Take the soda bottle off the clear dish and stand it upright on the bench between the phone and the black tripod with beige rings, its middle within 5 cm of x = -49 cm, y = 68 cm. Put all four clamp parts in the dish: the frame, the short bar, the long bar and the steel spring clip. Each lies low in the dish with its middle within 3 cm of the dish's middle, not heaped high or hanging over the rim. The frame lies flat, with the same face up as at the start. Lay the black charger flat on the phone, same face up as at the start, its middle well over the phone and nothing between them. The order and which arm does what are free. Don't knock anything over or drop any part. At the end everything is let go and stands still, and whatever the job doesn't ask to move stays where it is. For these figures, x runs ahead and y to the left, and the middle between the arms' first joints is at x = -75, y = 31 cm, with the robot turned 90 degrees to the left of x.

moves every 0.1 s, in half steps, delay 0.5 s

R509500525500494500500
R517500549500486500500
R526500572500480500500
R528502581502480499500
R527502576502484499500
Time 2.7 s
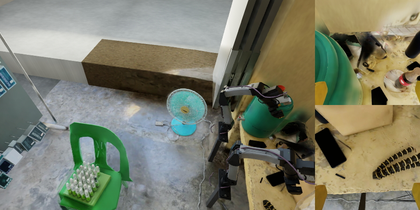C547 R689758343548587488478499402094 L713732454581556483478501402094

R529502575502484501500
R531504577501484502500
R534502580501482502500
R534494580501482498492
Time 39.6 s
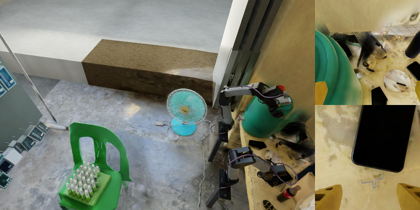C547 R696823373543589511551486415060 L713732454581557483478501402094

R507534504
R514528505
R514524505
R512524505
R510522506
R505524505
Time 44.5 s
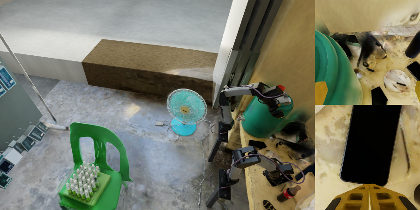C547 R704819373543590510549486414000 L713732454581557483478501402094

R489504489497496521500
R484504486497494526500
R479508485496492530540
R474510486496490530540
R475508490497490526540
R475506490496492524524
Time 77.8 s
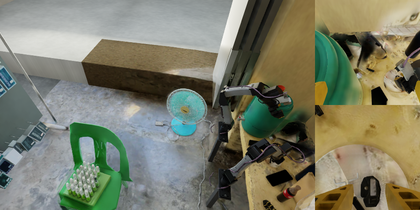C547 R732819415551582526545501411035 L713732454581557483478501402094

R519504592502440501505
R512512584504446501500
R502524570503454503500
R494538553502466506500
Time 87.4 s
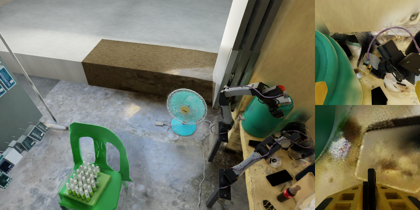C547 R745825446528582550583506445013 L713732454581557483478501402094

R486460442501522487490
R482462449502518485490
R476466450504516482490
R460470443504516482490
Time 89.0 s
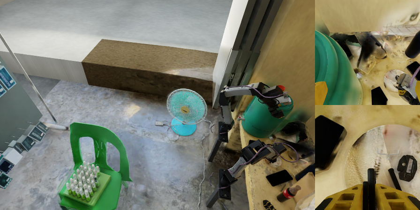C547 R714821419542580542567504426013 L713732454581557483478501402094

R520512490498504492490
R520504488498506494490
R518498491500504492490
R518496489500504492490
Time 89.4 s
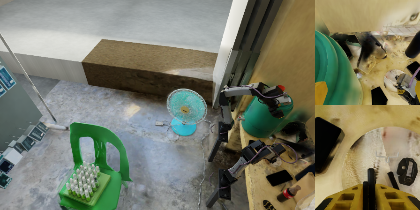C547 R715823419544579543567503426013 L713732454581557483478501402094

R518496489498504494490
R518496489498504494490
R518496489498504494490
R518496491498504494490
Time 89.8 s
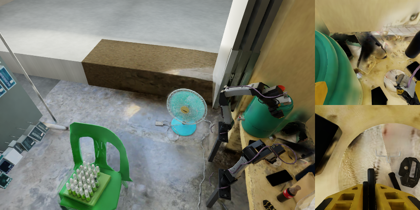C547 R716825419544579543567503426013 L713732454581557483478501402094

R518496491498504494490
R518496491498504494490
R518496489498504494490
R518496489498504494490
R518496491498504494490
R515494494498504494490
R515494494498504494490
R515494494498504494490
R517494493498504494490
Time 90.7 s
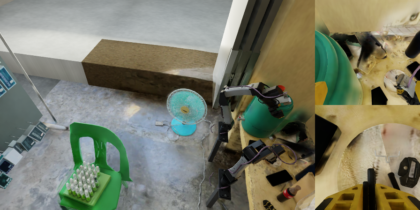C547 R716825419545579543566503425013 L713732454581557483478501402094

R515494494498504494490
R513494494
R512496497
R512496497
R512496497
R511496495
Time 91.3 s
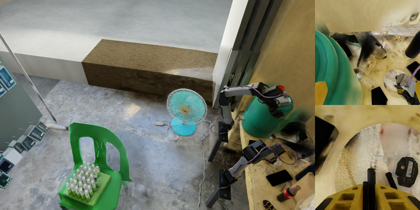C547 R716825419545579542566502425013 L713732454581557483478501402094

R511496495
R510496497
R510496497
R510496497
R511496495
R509496495
R510496497
R508496498
R508496498
R508496498
R508496498
R508496498
R508496498
R508496498
R506496498
R504498501
R504496501
R502498501
R502496501
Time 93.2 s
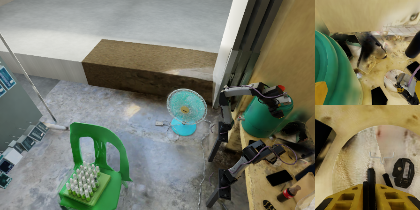C547 R717825418547578541565501424013 L713732454581557483478501402094

R507502504
R510506508502498499490
R512512507
R513510509
R511506509
R509502510503498495490
R508498508503498495490
R506498507
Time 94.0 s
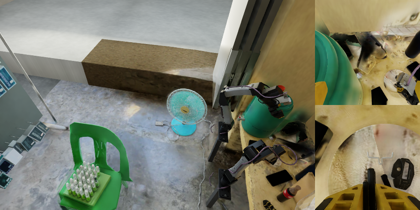C547 R718827418546579541565501424013 L713732454581557483478501402094

R501498504503498497514
R499500504502498499509
R497502503502498501507
R495502503
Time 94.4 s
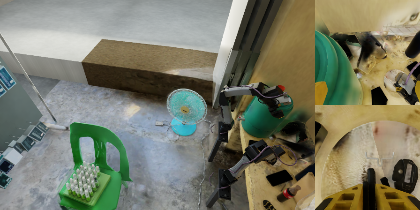C547 R719829418547578541565501424013 L713732454581557483478501402094

R495502503
R495502503
R495504503
R490476501
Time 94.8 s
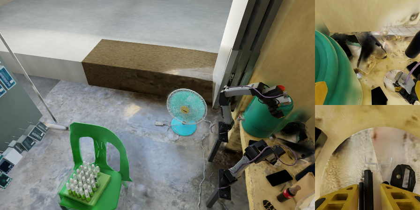C547 R720828419548577541565500424022 L713732454581557483478501402094

R486448495
R475422509502510501500
R469396525504520499500
R464412545506536500510
R457444557505546505510
R457474555505556509524
R461482546505564509519
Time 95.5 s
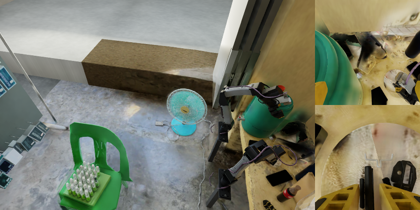C547 R719827418547578541564501423022 L713732454581557483478501402094

R470474543505568505529
R474472542506570500520
R472480541504570501529
R466488536503570503519
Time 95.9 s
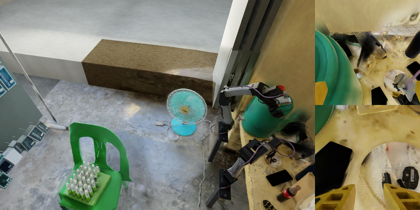C547 R713815429553577536552504415039 L713732454581557483478501402094

R473502530501568504514
R479510522501566502505
R486514502498550501500
R495522483496534499500
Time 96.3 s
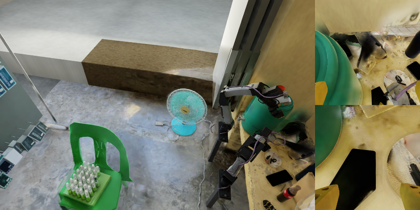C547 R707811441560576524527509404076 L713732454581557483478501402094

R503522474493522498500
R509524479493514496500
R509526481493510498500
R510522483495506497500
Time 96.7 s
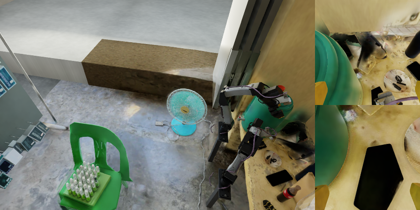C547 R704812450562578510501513401090 L713732454581557483478501402094

R508520485495506497500
R508522483493504498500
R506526484493504498500
R504524484493504498500
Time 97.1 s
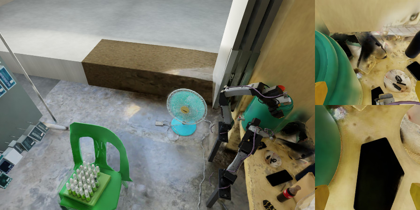C547 R704815449563578505494512401090 L713732454581557483478501402094

R502518485493502498500
R502512485493502498500
R500510485491502498500
R498510484491502498500
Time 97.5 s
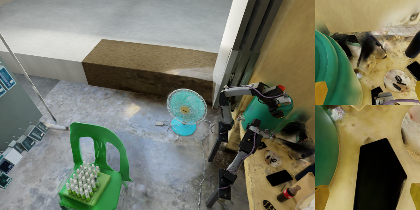C547 R706818449563577505492513401090 L713732454581557483478501402094

R498510484491502498500
R498508484491502498500
R498508484491502498500
R497508482491502498500
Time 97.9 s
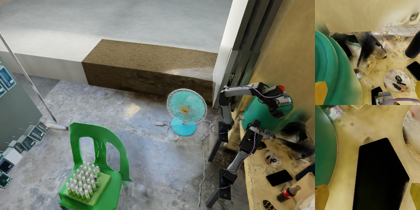C547 R706819449563577505492514401090 L713732454581557483478501402094

R497508482491502498500
R497508482491502498500
R497508482491502498500
R498508484491502498500
R498506486492502500500
R499504488494502500500
R499504488494502500500
R499504488494502500500
R499504488494502500500
R499504488494500500500
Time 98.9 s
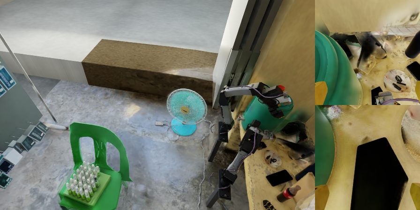C547 R706820448564577505492513401090 L713732454581557483478501402094

R497504490494500500500
R497504490494500500500
R498504492
R498504492
R496504493
R496504493
R496504493
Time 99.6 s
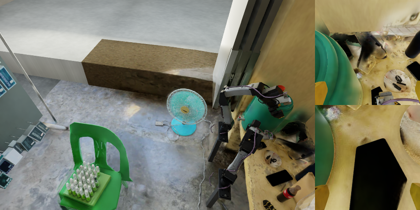C547 R706819448564577504491512401090 L713732454581557483478501402094

R496506493
R496506493
R496506493
R496504493
R496504493
R498504494
R499502496
R497502497
R497502497
R497502497
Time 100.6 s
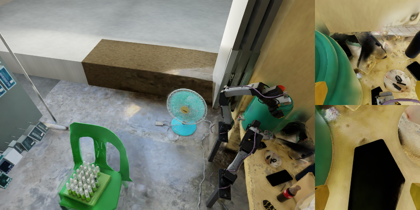C547 R707820447564577503491511401090 L713732454581557483478501402094

R499502496
R499502496
R499502496
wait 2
R501504496494504502500
R506506492490506503500
R510506491488510503500
R515500496492512500500
R518500499496512499500
R520506497498512499500
R518514497499510498500
R516516500501508498500
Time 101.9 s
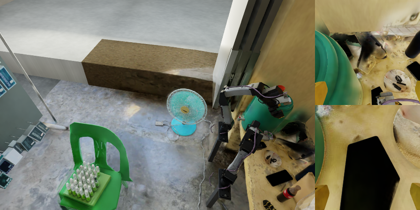C547 R706822445562578497490504401090 L713732454581557483478501402094

R514512505503506497500
R515510508505504497500
R515510508507504496500
R515508508507504496500
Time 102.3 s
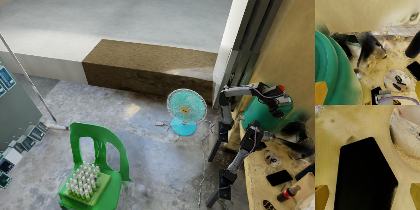C547 R708825444561578491486499401090 L713732454581557483478501402094

R513504509507504496500
R508502508505502497500
R508500508505502497500
R506498507505502497500
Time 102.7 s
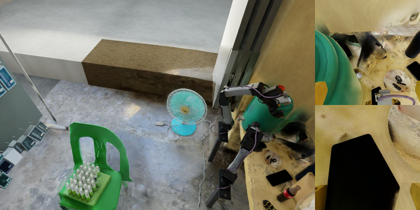C547 R708828443561579489485498401090 L713732454581557483478501402094

R506498507505502497500
R506498507505502497460
R505500505503502497460
R503500503504502499460
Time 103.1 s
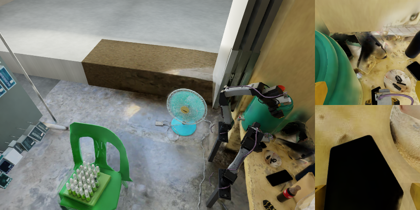C547 R709829443561578490485499401090 L713732454581557483478501402094

R503500505504502499460
R503500505503502497460
R503478505
R503454503
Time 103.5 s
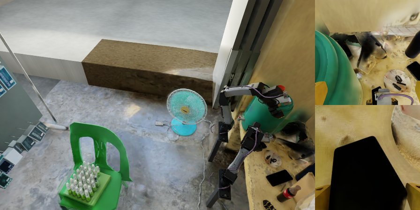C547 R710829444562578490485500401079 L713732454581557483478501402094

R497430505
R494406510505502497490
R491390513509500495490
R491378519512500492490
R493410521514500490490
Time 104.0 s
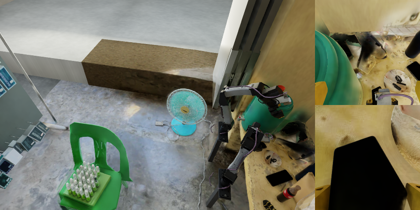C547 R710829444562578490485499401079 L713732454581557483478501402094

R495446518512502492490
R497476513511502493490
R499486513509502494490
R499490513509502494490
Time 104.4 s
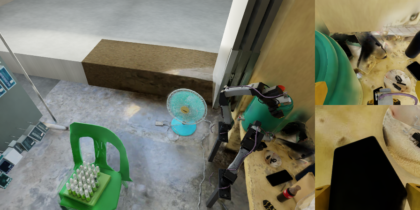C547 R708821442560579487485496401079 L713732454581557483478501402094

R502492514511502493490
R503494518511502493490
R505494517511502493490
R505490519511502493490
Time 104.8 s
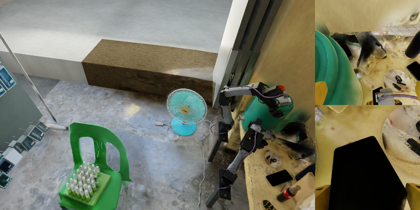C547 R707818443560579488485497401079 L713732454581557483478501402094

R505490517511502493490
R502490516509502494490
R502490516509502494490
R502488516509502494490
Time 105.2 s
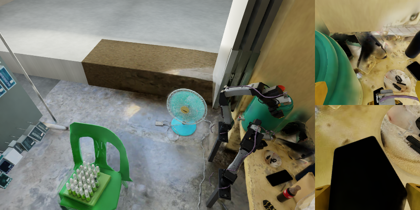C547 R707820442560579488485497401079 L713732454581557483478501402094

R502488516509502494490
R502488516509502494490
R502486516509502494490
R502486516509502494490
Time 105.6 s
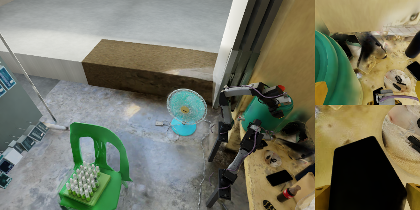C547 R707820443560579489485497401079 L713732454581557483478501402094

R502486516509502494490
R502486516509502494490
R502486516509502494490
R504488514509502494490
R505488509507502496490
R503490505
R502490501
R502490501
R502490501
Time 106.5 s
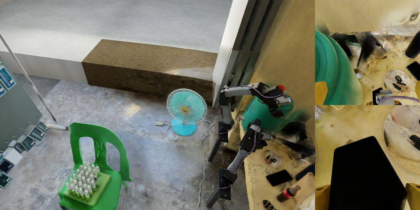C547 R707820444561578490485500401079 L713732454581557483478501402094

R502492501
R502492501
R502490501
R502490501
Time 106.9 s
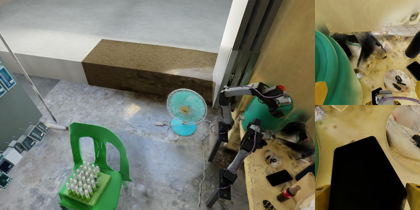C547 R707820444562578491484501401079 L713732454581557483478501402094

R502490501
R502490501
R502492501
R509486481
R515482463
R522474436
R531464421501498498490
R528464436503494497490
R526466441503490497490
R524472442504488499490
R524476435504486501490
R528476428504486499490
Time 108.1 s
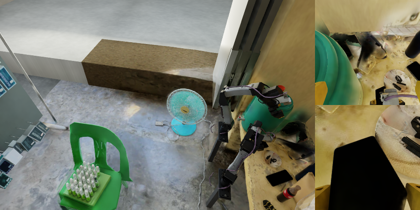C547 R709819436562578488482500402079 L713732454581557483478501402094

R530476428504484499490
R527478433504480499490
R528480434506476498490
R528482434506474498490
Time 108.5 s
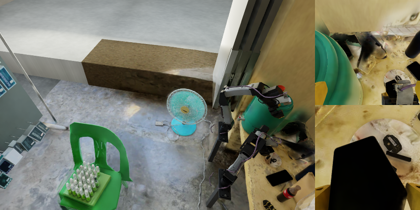C547 R712815424562578489482500402079 L713732454581557483478501402094

R528486436505472497490
R529488438505470497490
R529490440505466497490
R529490445507466494490
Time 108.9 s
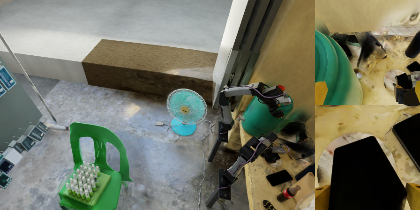C547 R716814408561578490484500401079 L713732454581557483478501402094

R529496453507466494490
R528504467506468492490
R528506480506472492490
R525506493506474492490
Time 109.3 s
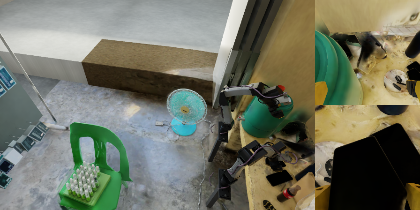C547 R720814393560580493489500401079 L713732454581557483478501402094

R522514498507480494490
R519520503505484495490
R516522504505486497490
R516520504505488497490
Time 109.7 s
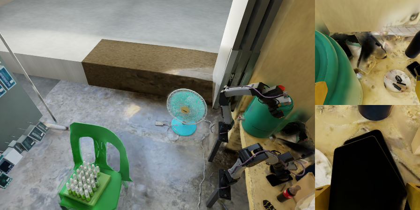C547 R722816382561580498496501400079 L713732454581557483478501402094

R518514504505488495490
R517514502505490495490
R517514502505490495490
R515514502505490495490
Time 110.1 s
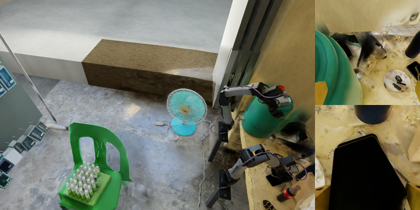C547 R724818380561579500500501400079 L713732454581557483478501402094

R512510505505490497490
R510504508505492497490
R511502509505492497490
R511500509505492497490
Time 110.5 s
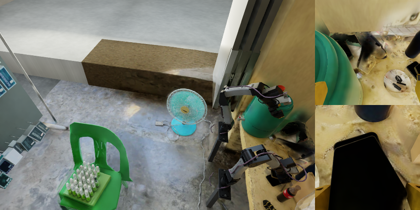C547 R725821379561579501501501400079 L713732454581557483478501402094

R511500509505492497490
R511500509505492497490
R511500509505492497490
R511500509505492497490
